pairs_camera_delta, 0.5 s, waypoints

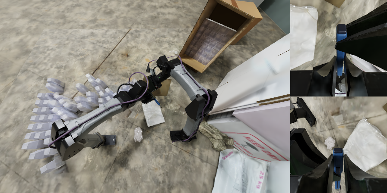R 33 -37 607, -71 45 54, 53 -18 83, 18. L 55 8 593, 54 -13 83, 58 -65 -49, 13. Camera 742, 3 -36 -93

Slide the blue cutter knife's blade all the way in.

R: position x=+1 y=+3 z=-2 rotation rx=-0.8 ry=+0.3 rz=-0.4 grip=-18 | L: position x=-9 y=-10 z=+6 rotation rx=+1.0 ry=-1.5 rz=+0.0 grip=-1
